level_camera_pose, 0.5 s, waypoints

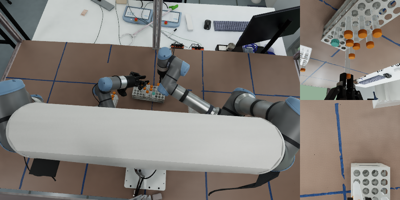R 87 1202 700, 0 100 0, -16 0 -99, 20. L -27 1122 659, 72 55 42, -51 1 86, 36. Camera 1394, 0 91 42, 100 0 0
R522800425500600500484500401020 L493781415572555542449501586036

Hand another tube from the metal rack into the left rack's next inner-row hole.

R522784425500600501484501401000
